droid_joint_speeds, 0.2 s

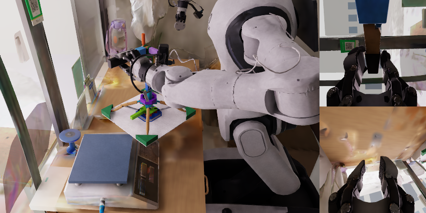R joints 115 -41 -140 -103 -146 36 -50, 246 -510 288, 13 31 -94, -22 94 28, 29. L joints 4 4 9 -131 104 19 1, 426 203 431, 76 -65 0, 1 0 -100, 30. Camera 245 1013 825, 6 -81 -58, -100 -7 0

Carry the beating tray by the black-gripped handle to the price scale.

[0.00, 0.00, 0.00, 0.00, 0.00, 0.00, 0.00, 0.75, 0.00, 0.34, 0.00, -0.03, -0.08, 0.00, -0.05, 0.90]
